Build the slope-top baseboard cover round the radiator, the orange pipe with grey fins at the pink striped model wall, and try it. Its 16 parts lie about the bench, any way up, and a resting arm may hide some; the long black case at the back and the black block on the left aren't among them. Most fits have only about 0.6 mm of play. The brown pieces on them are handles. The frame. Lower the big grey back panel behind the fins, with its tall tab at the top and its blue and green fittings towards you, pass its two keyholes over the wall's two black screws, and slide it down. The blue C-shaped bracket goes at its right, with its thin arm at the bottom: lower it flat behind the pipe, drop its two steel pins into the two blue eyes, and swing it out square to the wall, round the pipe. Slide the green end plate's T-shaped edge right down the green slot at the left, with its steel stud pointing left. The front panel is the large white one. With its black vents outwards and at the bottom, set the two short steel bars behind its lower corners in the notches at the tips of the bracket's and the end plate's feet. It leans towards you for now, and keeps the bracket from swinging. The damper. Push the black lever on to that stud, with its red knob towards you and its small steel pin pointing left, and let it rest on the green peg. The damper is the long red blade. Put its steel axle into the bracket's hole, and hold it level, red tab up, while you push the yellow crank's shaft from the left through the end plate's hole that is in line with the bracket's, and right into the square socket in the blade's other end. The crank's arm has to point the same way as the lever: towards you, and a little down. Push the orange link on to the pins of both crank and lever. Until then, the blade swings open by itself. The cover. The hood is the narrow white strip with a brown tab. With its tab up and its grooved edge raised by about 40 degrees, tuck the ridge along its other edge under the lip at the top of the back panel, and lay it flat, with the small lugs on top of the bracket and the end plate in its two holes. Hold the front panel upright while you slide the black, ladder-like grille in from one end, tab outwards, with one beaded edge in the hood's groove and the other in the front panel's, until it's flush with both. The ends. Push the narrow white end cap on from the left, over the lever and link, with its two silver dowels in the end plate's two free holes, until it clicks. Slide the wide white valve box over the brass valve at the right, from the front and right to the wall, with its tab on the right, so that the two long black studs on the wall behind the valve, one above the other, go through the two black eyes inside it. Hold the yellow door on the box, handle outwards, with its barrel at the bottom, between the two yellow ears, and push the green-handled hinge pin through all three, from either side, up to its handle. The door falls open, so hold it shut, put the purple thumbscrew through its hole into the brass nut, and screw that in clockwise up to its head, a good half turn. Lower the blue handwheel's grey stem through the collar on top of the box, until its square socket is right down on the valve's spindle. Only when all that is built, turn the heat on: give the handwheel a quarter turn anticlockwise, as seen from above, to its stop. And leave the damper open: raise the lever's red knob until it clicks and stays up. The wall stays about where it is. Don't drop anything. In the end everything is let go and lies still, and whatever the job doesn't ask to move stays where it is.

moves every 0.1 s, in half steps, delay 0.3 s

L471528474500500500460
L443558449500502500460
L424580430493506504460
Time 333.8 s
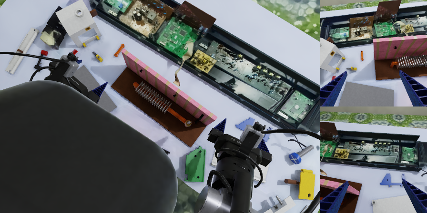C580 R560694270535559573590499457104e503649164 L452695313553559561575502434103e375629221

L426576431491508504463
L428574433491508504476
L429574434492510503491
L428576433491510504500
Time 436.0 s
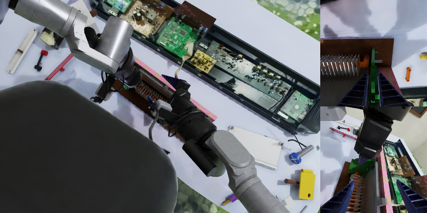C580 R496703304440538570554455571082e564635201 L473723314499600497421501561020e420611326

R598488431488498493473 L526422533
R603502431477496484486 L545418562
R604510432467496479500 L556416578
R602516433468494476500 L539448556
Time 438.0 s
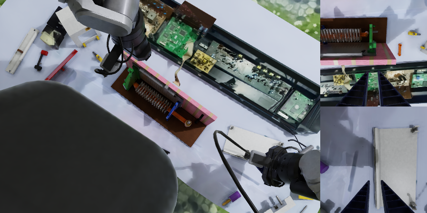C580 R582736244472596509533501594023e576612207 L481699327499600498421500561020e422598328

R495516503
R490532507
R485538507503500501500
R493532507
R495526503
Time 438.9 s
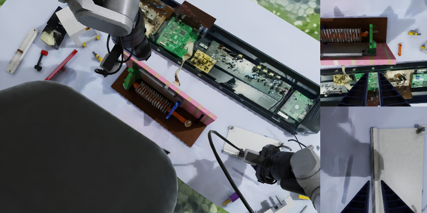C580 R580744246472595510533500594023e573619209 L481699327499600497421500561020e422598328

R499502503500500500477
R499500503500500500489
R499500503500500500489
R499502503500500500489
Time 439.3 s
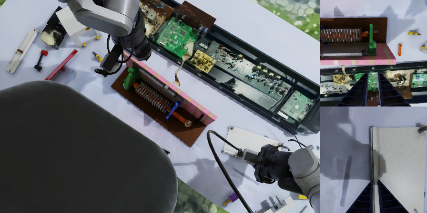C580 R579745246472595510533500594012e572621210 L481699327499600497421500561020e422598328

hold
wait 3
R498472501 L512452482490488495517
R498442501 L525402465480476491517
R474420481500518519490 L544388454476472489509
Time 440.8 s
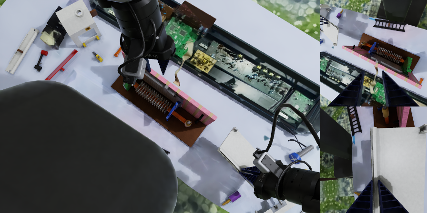C580 R557711238436574521563536569012e579602194 L502666297520586453405529513036e423592328

R418422553480522542490 L510500486494498499500
R418426565481518541490 L501502504
R418430568480516539490
R420432576482514538490
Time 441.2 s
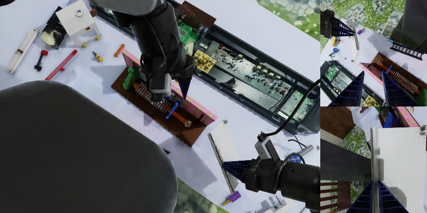C580 R540694247420554526559566547012e579601195 L511664284525577442405531500036e429597328

R422434575481510536490
R426438581481508534490
R429442585481508534490
R459466551490504518490
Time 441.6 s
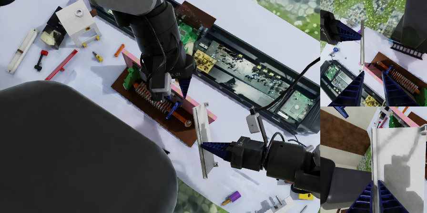C580 R523680261410534528541586528012e579605202 L511664284525578442405531500036e428597328

R490490514
hold
hold
hold
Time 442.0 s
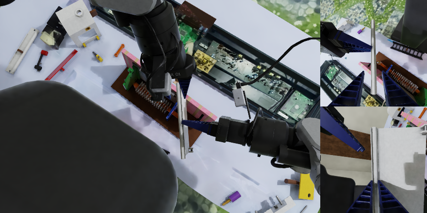C580 R514672272407523529529594520012e577608209 L511664284525578442405531500036e429597328

L504514488499500503500
L509528477
L510532475
L509530477498500504500
L507524481
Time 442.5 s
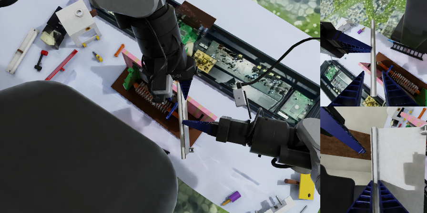C580 R514672272407523529529594520012e577608209 L512667282524578442405530500036e430598327

L504520488
L503514493
L501508494
L501504497500500500464
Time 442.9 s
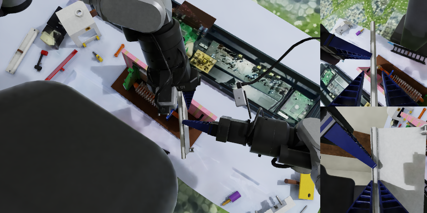C580 R514672272407523529529593520012e577608209 L514671278523577441404529500036e433601326

L499502498500500500464
L499502498500500500478
L500500500500500500489
L500500500500500500489
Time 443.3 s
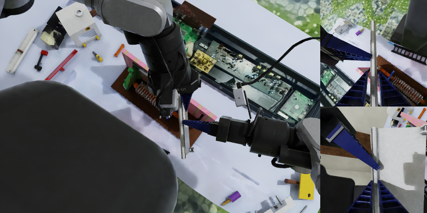C580 R514672272407523529530593520012e577608209 L514672278523578441404529500012e434602326

L500500500500500500489
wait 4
R498500501500500500514
R498500501500500500513
R500500500500500500510
hold
hold
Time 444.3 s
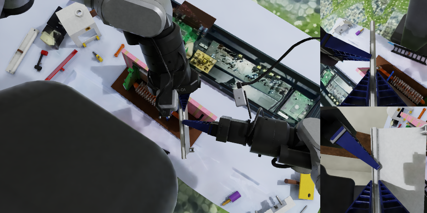C580 R514672272407523529529594520023e577608209 L514673278523578441404529500013e434602326

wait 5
R526496493
R552490485
R553510482510506493500
R538528482521512489500
R517522486510508493500
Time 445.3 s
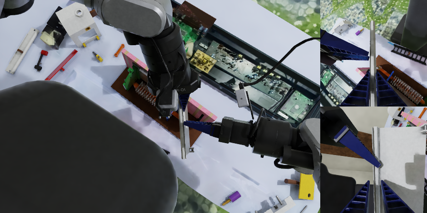C580 R519671270407523528529594520023e578608208 L514672278523578441404529500013e434602326

R502504496
L462504511490484499490
L420508521482470498490
R491544494523514485500 L401526524477456501490
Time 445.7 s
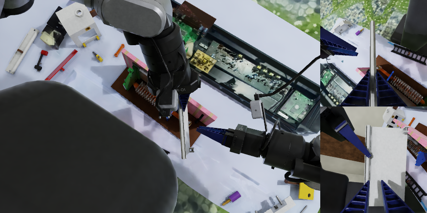C580 R524675268410525535535590526023e578607203 L514672278523578441404529500013e428602327

R481590486544526469500 L405534519473446503490
R475608469542528466500 L409554518477446505490
R474602474541528464500 L415570517481448508490
R476604475539528460500 L424586511485454510490
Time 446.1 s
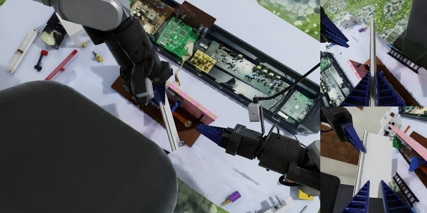C580 R523684267417529548549579537023e577611196 L497677284543568441410527466013e407603326

R475604476537528457500 L434596509488458510490
R478604476533530455500 L448604508492464510490
R479606475531530452500 L454612511494466513490
R484610472524530449500 L482610516497478509490
